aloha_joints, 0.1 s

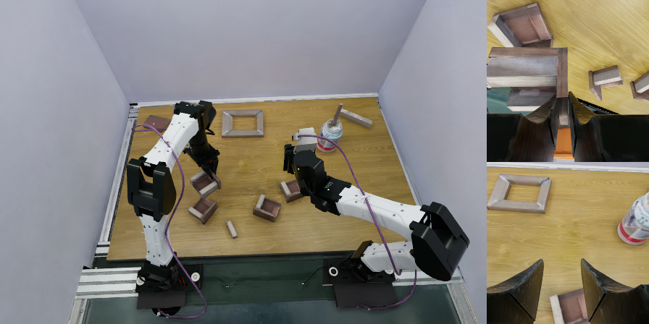R joints 45 73 42 13 39 11, 340 -114 204, 97 7 -25, 7 -100 1, 41. L joints -20 113 105 -87 3 -56, 304 160 150, -12 -3 -99, 61 -79 -5, 9. Camera -171 49 970, 53 0 -85, -4 -100 -2
[-0.355, 1.981, 1.828, -1.513, 0.054, -0.984, 0.11, 0.781, 1.269, 0.733, 0.232, 0.677, 0.198, 0.49]

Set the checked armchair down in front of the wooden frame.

[-0.331, 1.933, 1.808, -1.498, 0.081, -1.112, 0.05, 0.910, 1.312, 0.800, 0.114, 0.867, 0.315, 0.48]
